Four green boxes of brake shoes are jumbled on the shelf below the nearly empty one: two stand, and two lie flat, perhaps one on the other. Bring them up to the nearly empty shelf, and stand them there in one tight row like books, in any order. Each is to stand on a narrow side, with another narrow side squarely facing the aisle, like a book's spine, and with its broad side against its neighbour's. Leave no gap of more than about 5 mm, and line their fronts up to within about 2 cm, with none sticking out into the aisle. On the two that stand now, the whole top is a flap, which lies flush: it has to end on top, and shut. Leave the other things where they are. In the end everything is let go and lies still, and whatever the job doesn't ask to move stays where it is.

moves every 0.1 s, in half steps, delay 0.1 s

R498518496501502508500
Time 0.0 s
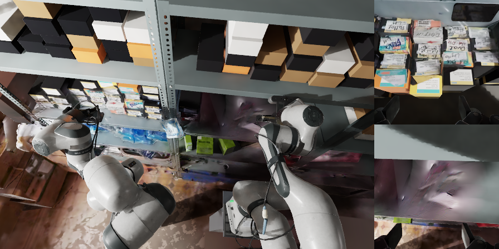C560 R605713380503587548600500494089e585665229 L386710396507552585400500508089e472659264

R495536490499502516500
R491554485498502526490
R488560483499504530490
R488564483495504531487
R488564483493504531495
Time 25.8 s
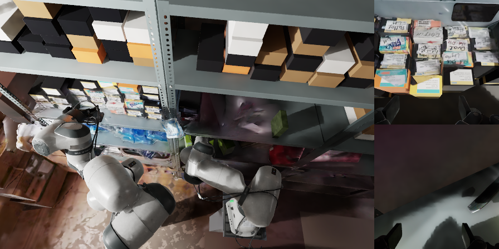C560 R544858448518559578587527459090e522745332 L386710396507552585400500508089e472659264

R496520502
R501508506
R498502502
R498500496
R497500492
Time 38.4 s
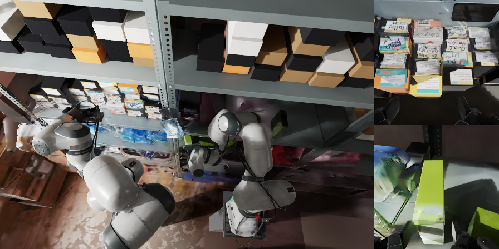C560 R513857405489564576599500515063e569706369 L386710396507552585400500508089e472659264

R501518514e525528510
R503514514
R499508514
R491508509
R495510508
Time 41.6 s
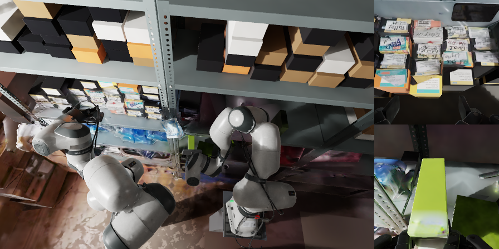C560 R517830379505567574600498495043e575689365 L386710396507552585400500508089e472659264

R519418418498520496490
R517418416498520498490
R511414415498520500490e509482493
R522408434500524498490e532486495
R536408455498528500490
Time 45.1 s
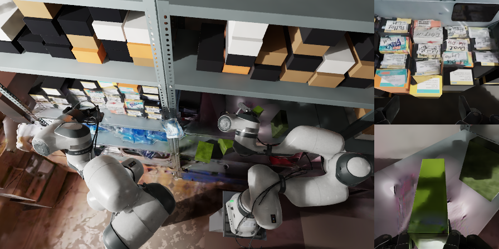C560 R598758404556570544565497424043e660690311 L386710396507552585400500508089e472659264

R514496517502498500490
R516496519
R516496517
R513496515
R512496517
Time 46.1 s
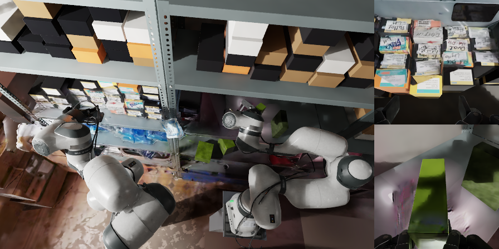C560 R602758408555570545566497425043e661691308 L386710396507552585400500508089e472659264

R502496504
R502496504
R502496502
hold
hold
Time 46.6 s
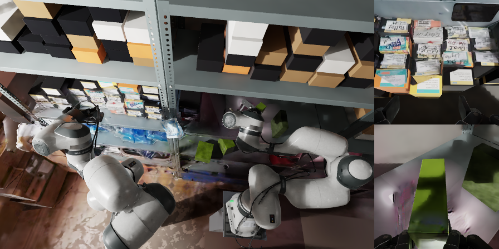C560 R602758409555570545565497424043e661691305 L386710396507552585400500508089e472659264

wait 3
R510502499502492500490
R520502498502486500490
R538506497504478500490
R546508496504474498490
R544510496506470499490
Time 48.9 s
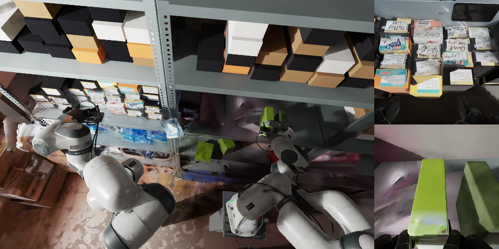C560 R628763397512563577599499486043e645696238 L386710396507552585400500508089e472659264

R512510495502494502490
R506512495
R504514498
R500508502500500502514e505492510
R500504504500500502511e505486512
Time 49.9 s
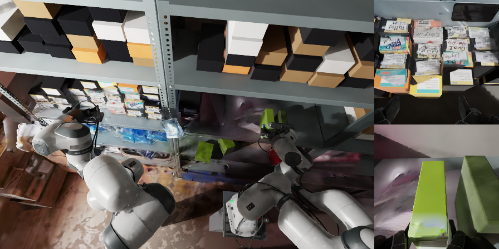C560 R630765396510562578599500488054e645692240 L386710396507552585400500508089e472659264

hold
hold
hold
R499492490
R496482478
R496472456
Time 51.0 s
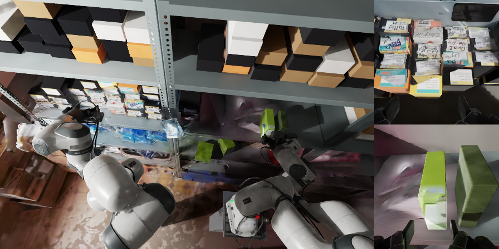C560 R628766380505562579599504490059e630682232 L386710396507552585400500508089e472659264

R492564475505494508510
R492562475505496508506e523552488
R494562474503496508524e519548490
R492560477503494508520
R495536488502496504518
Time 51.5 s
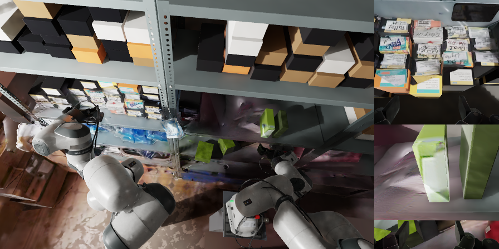C560 R625782373497560580599511495081e633692229 L386710396507552585400500508089e472659264

R497532488502498504508
R497530488502498504500
R495536484502496504500
R499524494e499540486
R495518494502498504500e495532486
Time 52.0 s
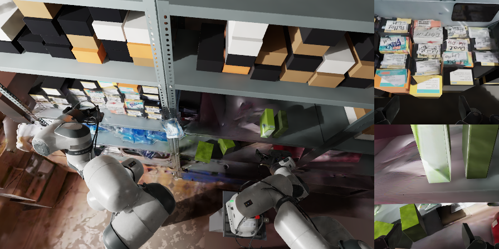C560 R625790369494559581599514497089e635699228 L386710396507552585400500508089e472659264

R495516494
R499516494
R502512498500498500500
R498510498
R498512496500498502500e500516496
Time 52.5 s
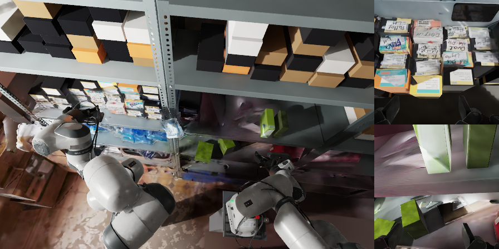C560 R624794368492558581599516498089e634703226 L386710396507552585400500508089e472659264

R497514494e493520491
R498506498
hold
R500498504
hold
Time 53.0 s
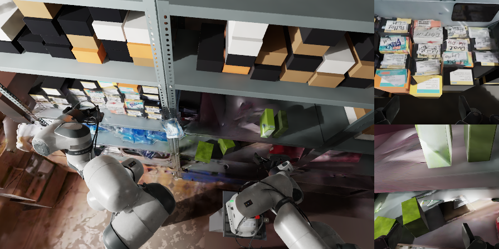C560 R624795367491558581599517499089e635705226 L386710396507552585400500508089e472659264

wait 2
R500500502e504500504
R502504502500500502500e506502505
R504508504498500502500e511504507
R506512505496500504500e511506507
R506516505496500504500e513508509
R508522505494500505500e515510509
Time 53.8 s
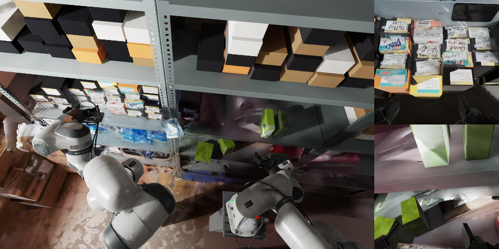C560 R625797368490560580598519498089e637706227 L386710396507552585400500508089e472659264

R510526505492500505500e517512513
R509530507490500505500e521512516
R507534507491500507500e521514516
R509540507491498507500e526516520
R507546507489496509500e528516524
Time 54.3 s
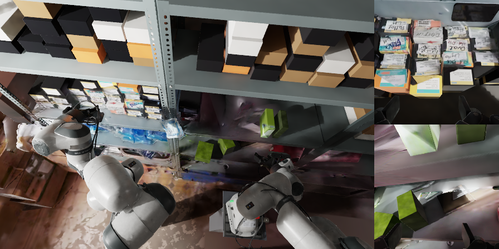C560 R627805370487566574597523496089e642708231 L386710396507552585400500508089e472659264

R502550504485498511500e528516526
R500552502485498511500e526516526
R496556500483496512500e527518528
R494562499483494514500e529520532
R488564497481492514500e531520535
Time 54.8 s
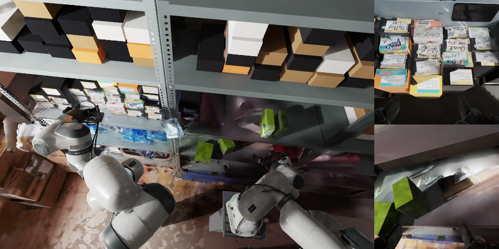C560 R627820370478575563594533494089e649712238 L386710396507552585400500508089e472659264

R481566494481490516500e532520539
R475566490481490518500e530520540
R471566486482488520500e530522542
R466568483480488520500e528522546
R458564480480486522500e528522548
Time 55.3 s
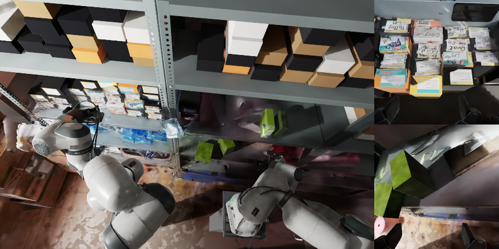C560 R620837367460580545589546496089e656717249 L386710396507552585400500508089e472659264

R452562478482486522500e529522552
R448558474482486524500e527522552
R445554471482486526500e523522554
R439548469483484530500e521522556
R439542467483484530500e519522559
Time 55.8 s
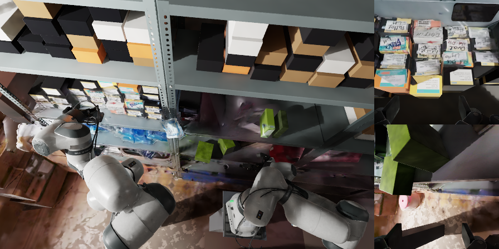C560 R603852358435573522574567497089e663723264 L386710396507552585400500508089e472659264

R437534469485486529500e517522561
R435528470486488529500e515522561
R433522468489490531500e511522561
R435516472489492533500e509522561
R438510475491494533500e508522564
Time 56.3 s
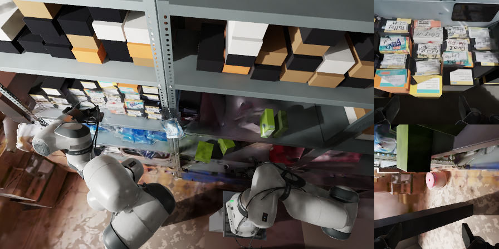C560 R587857351417556508556583495089e666728277 L386710396507552585400500508089e472659264

R440504479491496531500e504522564
R442500485493498531500e502520564
R445496491495500531500e500522564
R449496494494504529500e496522565
R454496500496508526500e493520563
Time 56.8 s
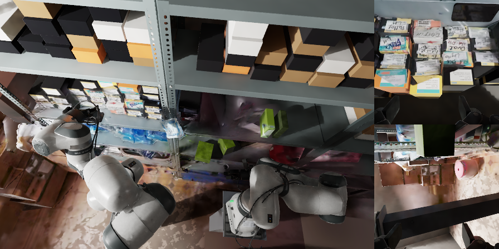C560 R569855347404528504528595489089e666734294 L386710396507552585400500508089e472659264

R458494506498510524500e491520561
R465496513498512524500e489520561
R468498519500512520500e485522560
R472502523502516518500e483520560
R476504526501518514500e483518556
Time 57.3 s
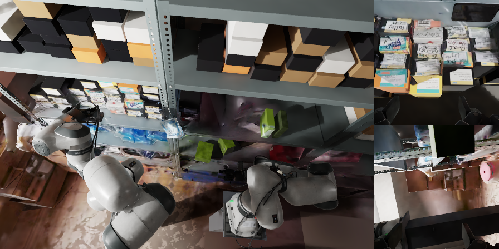C560 R561853351402511513509599486089e664738307 L386710396507552585400500508089e472659264

R481508530501518512500e480518552
R485512533501518510500e478518550
R487514535503520506500e478518550
R493518535504522504500e478516546
R495518537504520502500e478514542
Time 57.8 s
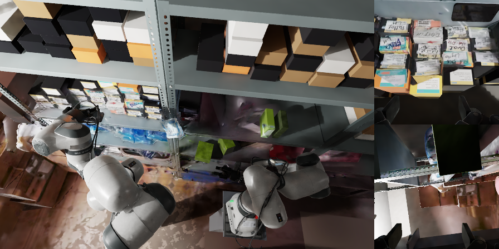C560 R556855360405502531498599487089e659742319 L386710396507552585400500508089e472659264

R499524536504520500500e477516540
R501526536504520496500e477514538
R503526534504520496500e477512536
R507526534504518496500e479512532
R509528531503518494500e479512530
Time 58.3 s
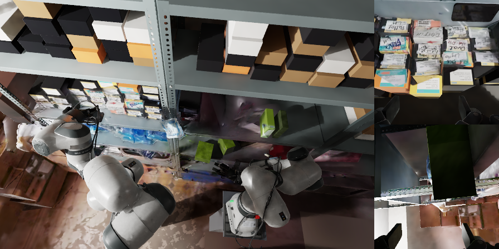C560 R556860369412502547498600491089e653746328 L386710396507552585400500508089e472659264

R509528529503516492500e480510526
R508526525503514492500e482508524
R510524525503512492500e482510520
R512522521503512492500e483508518
R509520515503510494500e485508515
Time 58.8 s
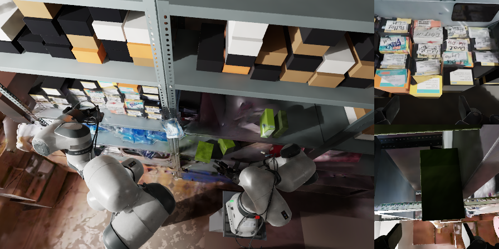C560 R558865376418506557503600494089e649748334 L386710396507552585400500508089e472659264

R509518513503510494500e487508511
R507516509502508496500e489508509
R507512507500504496500e495504506
R506508503e496502504
R506506501e498502502
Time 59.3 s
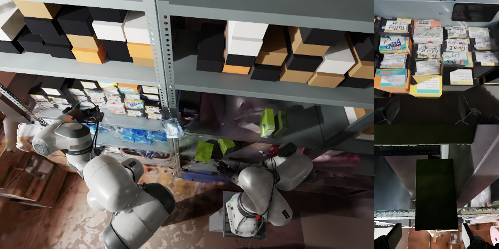C560 R559868379421508561506600495089e647749336 L386710396507552585400500508089e472659264

R502504498
R502504498
R502504498
R504504498
hold
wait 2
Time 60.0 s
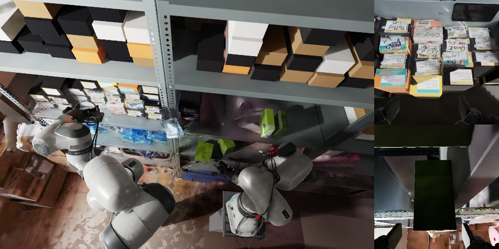C560 R559868379422508562506600495089e646750337 L386710396507552585400500508089e472659264

hold
R483502514502502500500
R466504525
R456506530
R466506525e471504533
R480504522e473498534
R481502516
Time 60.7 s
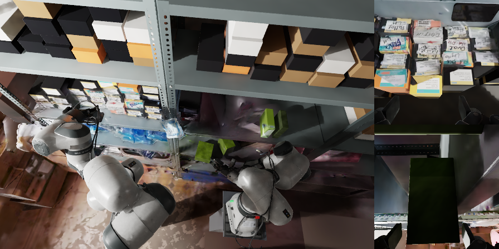C560 R552869385422508562506600495089e643751339 L386710396507552585400500508089e472659264

R483502514
R491500511
R491502509e482498520
R489502511e474496526
R487502509
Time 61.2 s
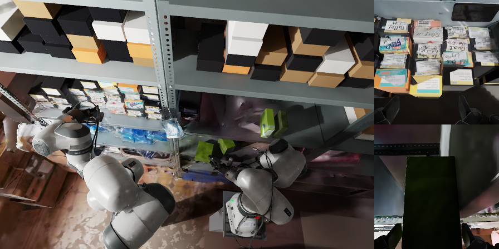C560 R548870387422508562506600495089e638751344 L386710396507552585400500508089e472659264

R489500509
R501498506
Re496496504
Re495496506
hold
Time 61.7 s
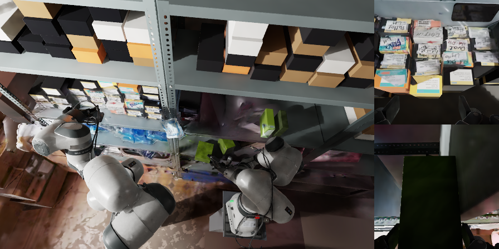C560 R547870388422508562506600495089e636751347 L386710396507552585400500508089e472659264

hold
hold
hold
hold
hold
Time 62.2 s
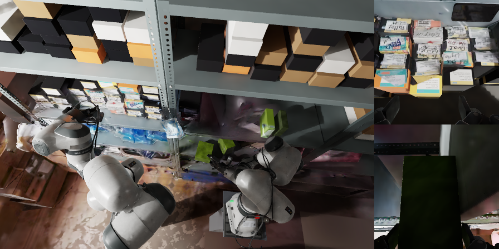C560 R547870389422508562506600495089e635751347 L386710396507552585400500508089e472659264

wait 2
R500500500500500500460
R500500498500502500460
R500498498500502500460
R500498500500502500460e483492518
R504492498500500500460e484484521
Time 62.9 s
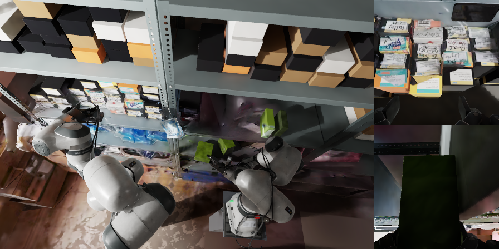C560 R547869388423508563506600495077e635750348 L386710396507552585400500508089e472659264

R506486495500498500460
R519468482494498503490
R534456471492502503490
R544444454486500505490
R540438450481498510490e521428508
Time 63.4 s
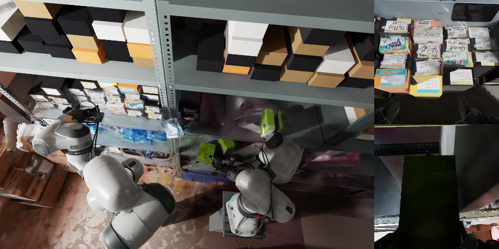C560 R554861381421511561504599486077e637738351 L386710396507552585400500508089e472659264

R539434442473494512490e513414513
R541428438469494513490
R541424436467494513490
R547424436467498511490
R549426442469500511490
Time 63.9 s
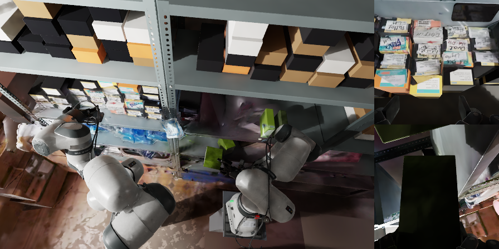C560 R564846367418519554495592461077e640718351 L386710396507552585400500508089e472659264

R552426447471502511490
R561422463473510512490
R568420470475516512490
R574418479477520512490
R577420481477520512490
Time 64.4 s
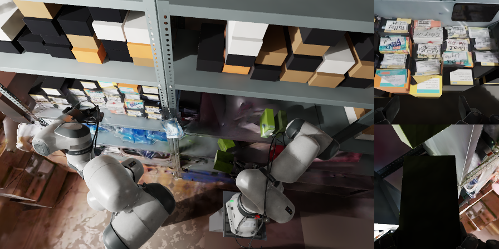C560 R583826357422525557480576439077e642692343 L386710396507552585400500508089e472659264

R577420487479522512490
R575420485479522512490
R575420483479522514490
R577420483479522514490
R577422485481524516490
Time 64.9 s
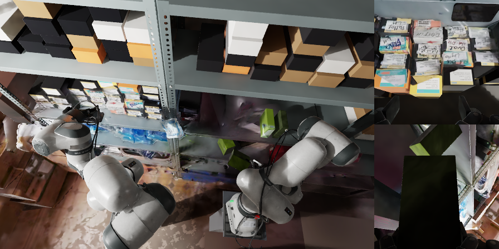C560 R602809354431529566461561431077e639672331 L386710396507552585400500508089e472659264

R575422483481524516490
R575422483481522516490
R577420483481522516490
R577418485481524518490
R575422483481524518490
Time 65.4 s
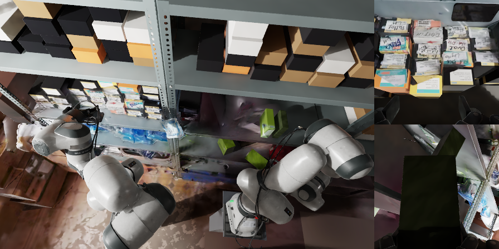C560 R624788350443533575436539434077e627652312 L386710396507552585400500508089e472659264

R575424483483524518490
R577422485483524518490
R577424483483524518490
R579424483483524518490
R577426483486524519490
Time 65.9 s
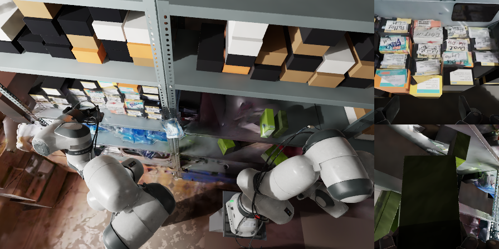C560 R643770346454537581419520445077e614642297 L386710396507552585400500508089e472659264

R573428484486522519490
R559442487489518515490
R547452490491514511490
R522478494497508506490
R506492497
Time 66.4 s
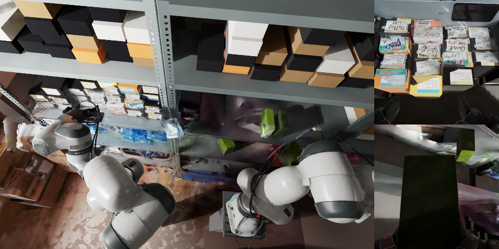C560 R657757344462540584410506457077e604639287 L386710396507552585400500508089e472659264

hold
hold
hold
hold
hold
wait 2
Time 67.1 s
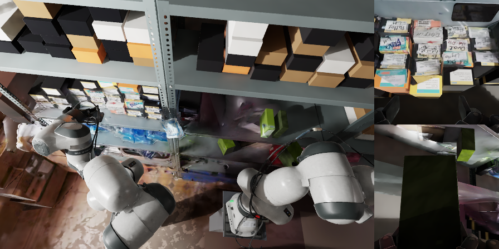C560 R656757343462539584410506457077e603639286 L386710396507552585400500508089e472659264

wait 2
R507498515500508502490
R513496531498518502490
R517494555496528502490
R516492565496534504490
R520490569498538504490
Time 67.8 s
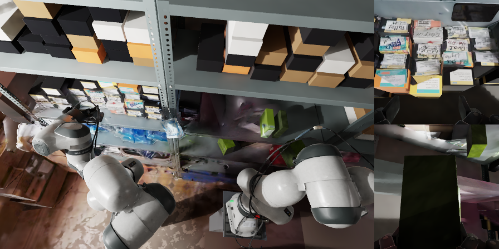C560 R660756353477539589404503474077e598638283 L386710396507552585400500508089e472659264

R522494568498538504490
R522492570498536504490
R520494571498534504490
R518498571498526502490
R514502571498520502490
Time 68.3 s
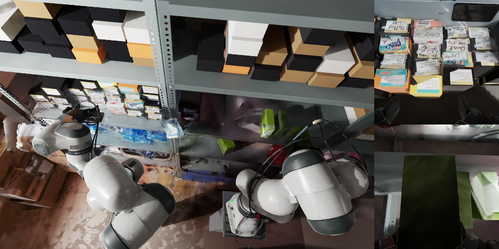C560 R666754370503539592400499504077e592638281 L386710396507552585400500508089e472659264

R512506571498512502490
R512510567498506500490
R508506541
R507506532
R505506532
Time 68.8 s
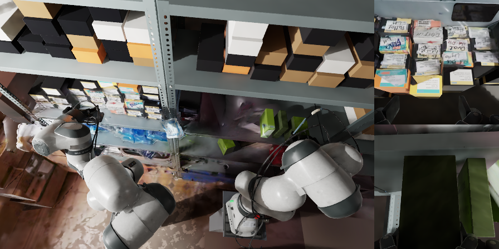C560 R668755383508539592400498509077e596638289 L386710396507552585400500508089e472659264

R502510542
R503512532
R505508516
R503508512
R499510516
